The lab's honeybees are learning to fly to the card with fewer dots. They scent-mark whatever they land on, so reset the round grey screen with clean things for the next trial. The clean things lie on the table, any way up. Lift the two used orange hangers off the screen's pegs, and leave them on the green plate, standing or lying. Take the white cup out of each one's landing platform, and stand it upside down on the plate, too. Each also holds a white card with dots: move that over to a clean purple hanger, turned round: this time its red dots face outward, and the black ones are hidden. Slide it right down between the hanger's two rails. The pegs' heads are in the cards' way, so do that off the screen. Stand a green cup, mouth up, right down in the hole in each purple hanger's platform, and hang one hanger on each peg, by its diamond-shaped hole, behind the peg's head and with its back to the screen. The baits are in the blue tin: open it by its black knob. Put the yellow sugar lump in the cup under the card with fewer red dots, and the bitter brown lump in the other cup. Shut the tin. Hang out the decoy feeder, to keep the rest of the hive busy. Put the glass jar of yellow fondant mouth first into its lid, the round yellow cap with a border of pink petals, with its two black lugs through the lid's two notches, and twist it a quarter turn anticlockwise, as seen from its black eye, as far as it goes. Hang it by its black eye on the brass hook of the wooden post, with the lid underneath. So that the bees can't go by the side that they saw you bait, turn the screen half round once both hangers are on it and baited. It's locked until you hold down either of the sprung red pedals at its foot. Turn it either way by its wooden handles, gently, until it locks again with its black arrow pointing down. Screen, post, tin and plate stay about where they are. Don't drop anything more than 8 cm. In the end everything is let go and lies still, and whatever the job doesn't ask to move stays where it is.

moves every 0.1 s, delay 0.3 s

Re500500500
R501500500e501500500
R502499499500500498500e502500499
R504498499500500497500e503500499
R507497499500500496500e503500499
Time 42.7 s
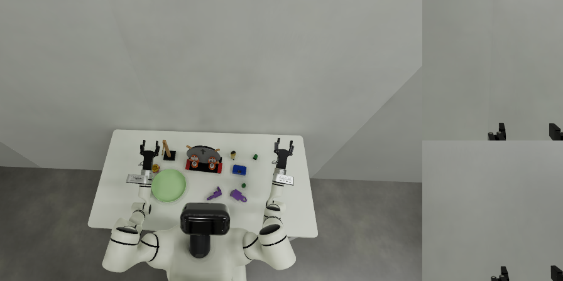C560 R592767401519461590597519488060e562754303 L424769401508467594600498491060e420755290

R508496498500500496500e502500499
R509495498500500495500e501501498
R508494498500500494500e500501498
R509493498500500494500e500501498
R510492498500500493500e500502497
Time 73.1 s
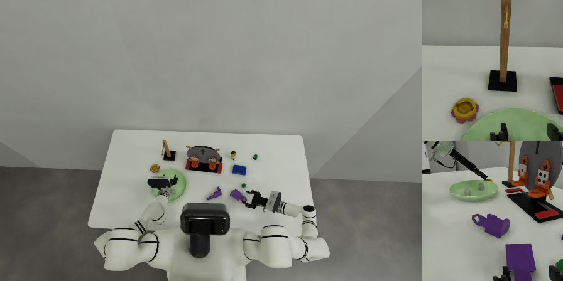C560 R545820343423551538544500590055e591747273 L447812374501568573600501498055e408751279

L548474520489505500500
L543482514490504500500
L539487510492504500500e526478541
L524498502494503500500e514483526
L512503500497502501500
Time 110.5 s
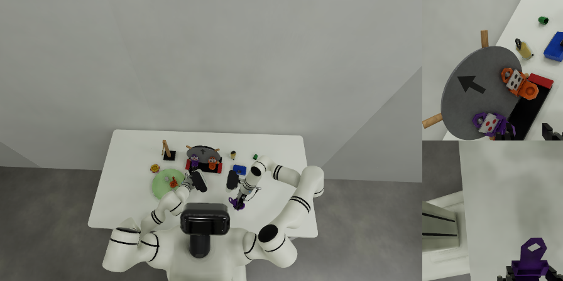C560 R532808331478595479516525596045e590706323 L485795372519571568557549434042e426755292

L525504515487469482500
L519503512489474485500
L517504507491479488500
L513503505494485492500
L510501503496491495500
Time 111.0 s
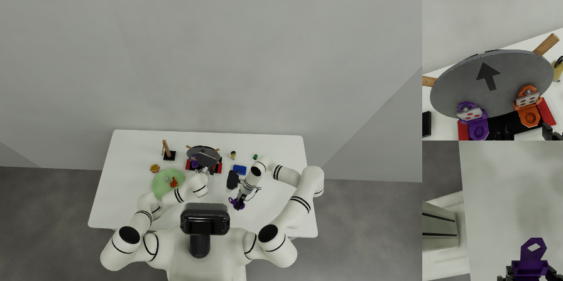C560 R532808331478595479516525596045e590706323 L496798379507582557596509474042e442745312

L505500501498496497500e502491508
L502500501e498494506
L499499502
hold
hold
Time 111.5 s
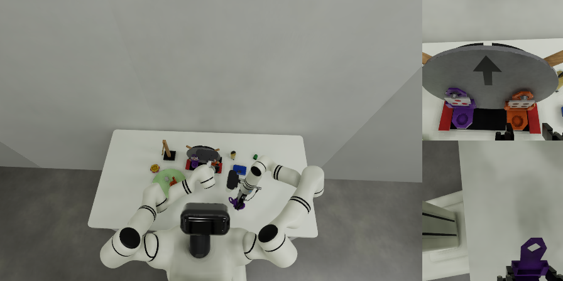C560 R532807331479595479516525596045e590706323 L500799379506585552599499490042e448739317

hold
L500502504500500500514
L500505506500500500514
L500509509500500501510
L500511511e499488510
L502513512e498486512
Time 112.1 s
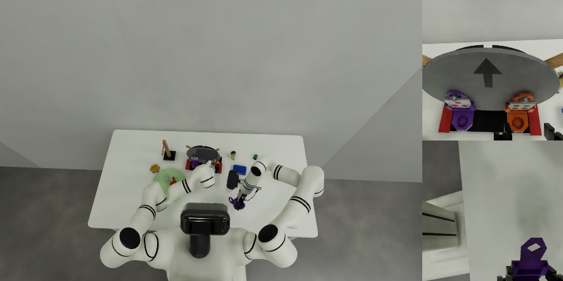C560 R532807331479595479516525596045e590706323 L500800381506585552599499490054e448738319

L500511515
L500511512
L501511509
L502509505e501491506
L502506504e500489508
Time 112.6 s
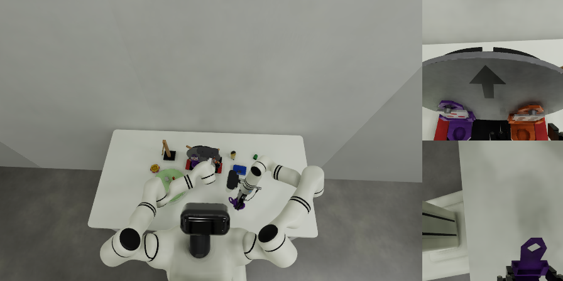C560 R532807331479595479516525596045e590706323 L500806387505585552600500490056e448734322

L500501504
L499499502
hold
hold
hold
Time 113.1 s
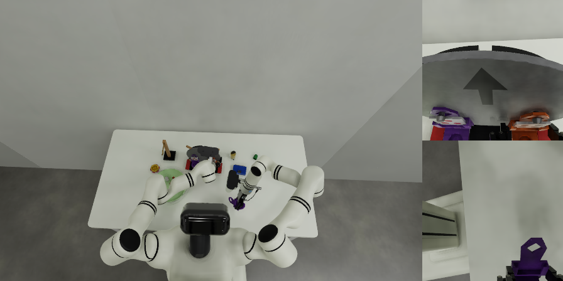C560 R532807331479595479516525596045e590706323 L501809389506585552599500490056e450731323

hold
L500500500501500500460
L500500500501500500460
L499501500500500500460
L499501500500500500460
L499501500500500500460
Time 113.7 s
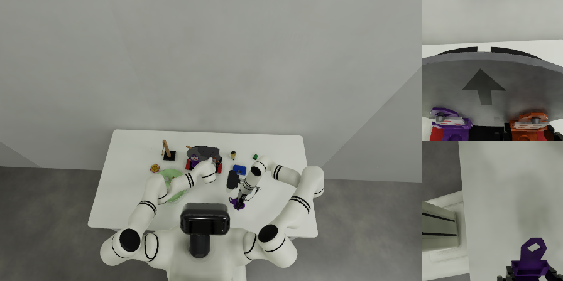C560 R532807331479595479516525596045e590706322 L501809389506585553599499490046e449731323

R492500498503501504490 L499498500
R484501496506503509490 L499495500
R475502497509505515490 L500496499
R469503501511507519490 L501498499e498492506
R467503504511507521490 L501499496e496491507
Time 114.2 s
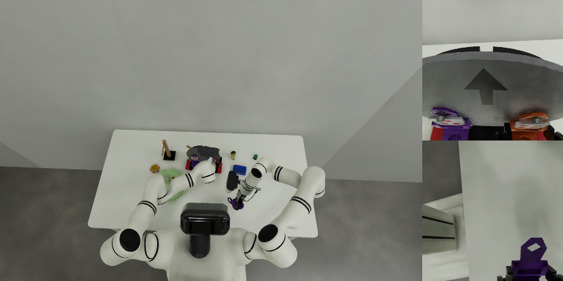C560 R529808331472595484515521597045e593708319 L501808389506585552599500490046e449731323

R467503508511506521490 L500498493
R466503511511506521490 L500499489
R465503512510506522490 L499499488
R465503517508505519490 L498500483
R462503520505506516490 L497500479e491497503
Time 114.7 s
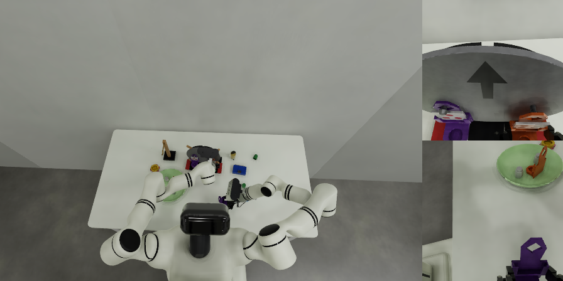C560 R512809335440580507519505598045e600718306 L501807386506585552599499490046e447729325

R464501521502504510490 L492488478500505500490e477490509
R470502518499502504490 L486475481500512501490
R479499516 L469473483501514501490
R486500511 L457476482500516501490
R494501505 L448483484500516501490
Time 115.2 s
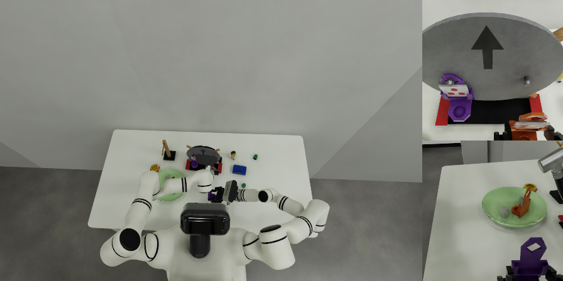C560 R497810345426565519524500597045e597733300 L498803375510585552598499482046e436727326

R497500501 L447487487500516500490
L445494486499515501490
L445497488500515501490
L445502488500516501490
L444505489499515500490
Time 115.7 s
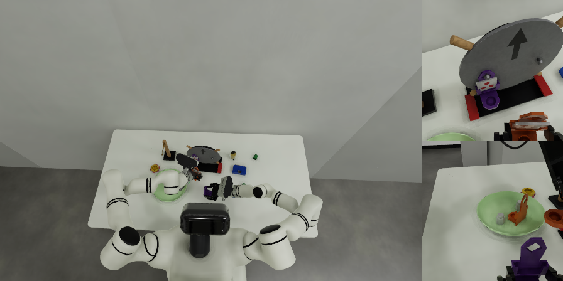C560 R494810348426565519523499597045e593734304 L475795367524585546588501452046e405718321

L445511490499514500490
L445516493499514500490
L460518495499511500490
L473514502500506500490
L485515499500507499490
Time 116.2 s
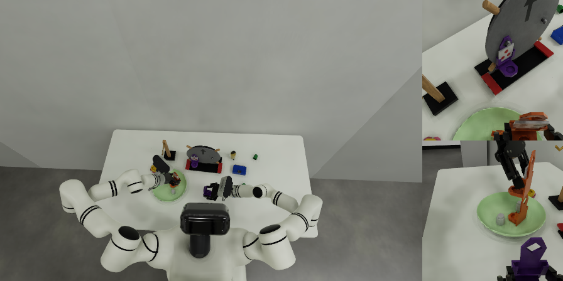C560 R493810348426564519524499597045e593734304 L449800360537587534567501426046e383703308

L483517499500506499490e494518488
L488524498499506499490e495533486
L493530496498507499490
L500528496498503499490
L502524498
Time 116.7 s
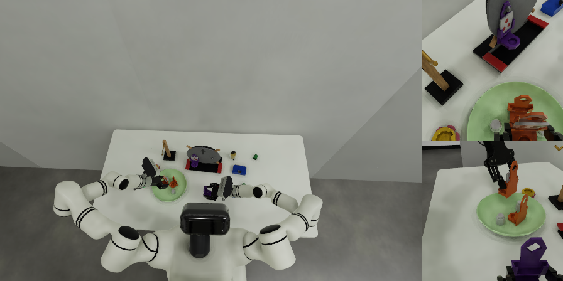C560 R493810348426564519524499597045e593734304 L437809361540587530555503416046e381702305

L503519500
L502516500
L503511500
L503509500
L502506501
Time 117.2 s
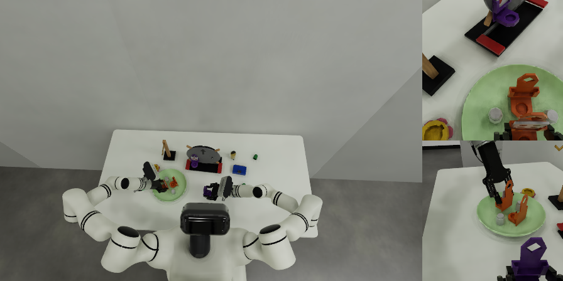C560 R493810348426564519524499597045e593734304 L436821360541587527552502415046e383714303

L502505501
L502502501
L502501500
L502501499
L501501499
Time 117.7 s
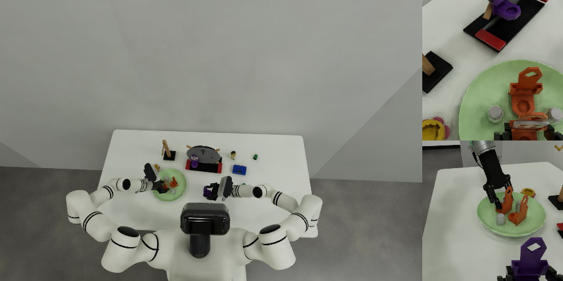C560 R493810348426564519524499597045e593734304 L437824361541587527553502415046e384717302

L501501499
L501501499
L501501498
L501501498
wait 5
L501501498499501499514
L501500499499501500508
L500499499499499500506
L500494504
L499490505
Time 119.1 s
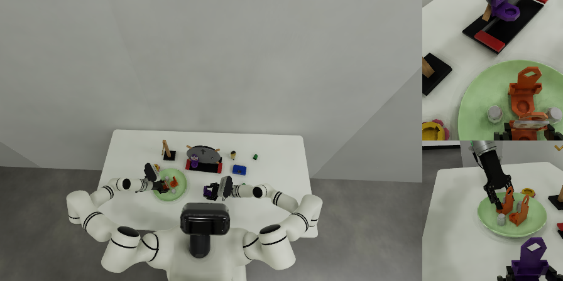C560 R493810348426564519524499597045e593734304 L437825359542587526553500415054e384718302

L500486505501500499500
L500486506
L500489505
L500492504
L500494505
